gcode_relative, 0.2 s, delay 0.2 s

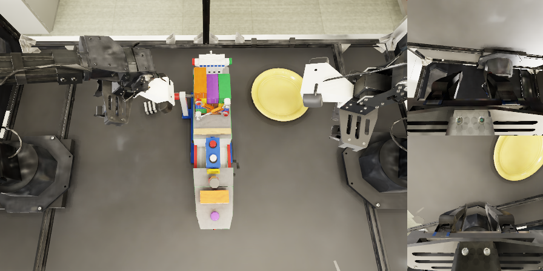R 65 -273 183, 0 0 -100, 95 -30 0, 41. L 140 259 149, -2 68 -74, -99 -9 -5, 46. Camera -119 9 684, 32 0 -95, -1 -100 -1

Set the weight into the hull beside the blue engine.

T1 G91 G1 X0.0 Y0.0 Z0.0 A0.0 B0.0 C0.0 S40.4
T2 G91 G1 X16.5 Y-10.9 Z-9.5 A-1.1 B0.1 C20.7 S45.9
